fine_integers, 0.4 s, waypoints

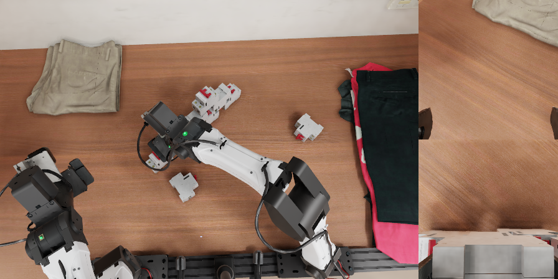R 346 136 107, 38 32 -87, 67 -74 2, 76. L 228 386 199, 65 39 -65, 51 -86 1, 90. Camera 28 24 904, 36 0 -93, -4 -100 -1
34585,13618,10729,-26913,-10358,-7261,7639,22834,38649,19944,-25776,-7190,-11820,8987

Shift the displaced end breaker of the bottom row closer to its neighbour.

34318,13565,9888,-27050,-10478,-6982,6500,22833,38639,19940,-25790,-7186,-11837,8945
